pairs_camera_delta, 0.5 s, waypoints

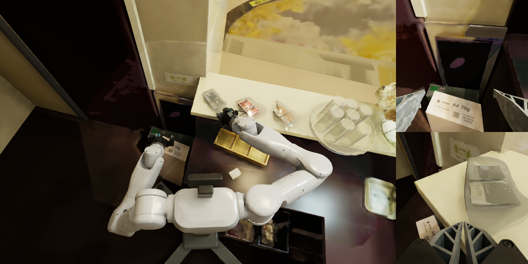R 105 -96 1199, -48 -35 80, 81 -51 27, 1. L -194 24 1277, 7 -42 91, 99 10 -3, 83. Camera 1279, 0 -46 -89

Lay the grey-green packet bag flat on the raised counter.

R: position x=+1 y=+4 z=+5 rotation rx=-0.5 ry=+0.2 rz=+0.0 grip=+29
